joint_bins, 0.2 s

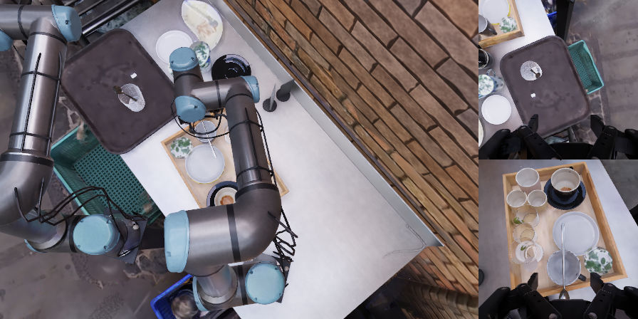R joints 114 -70 92 -98 -93 -11, 445 67 136, -21 -14 -97, -58 81 0, 88. L joints 104 -81 82 -91 -90 -17, 509 522 316, 0 0 -100, -51 86 0, 87. Camera 94 -153 1291, 22 6 -97, 26 -96 0

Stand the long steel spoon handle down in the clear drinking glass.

128 128 129 127 128 128 139 128 128 128 128 128 128 255
